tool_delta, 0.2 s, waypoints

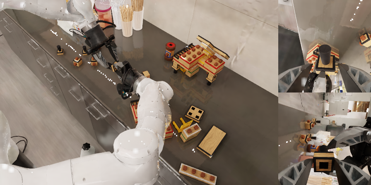R -103 664 671, -65 17 74, -15 -98 9, 30. L -112 656 682, 48 76 -45, 61 8 79, 43. Camera 807, 0 78 63, 100 0 0

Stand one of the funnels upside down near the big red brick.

R500500500500500500470 L501499488500500500501
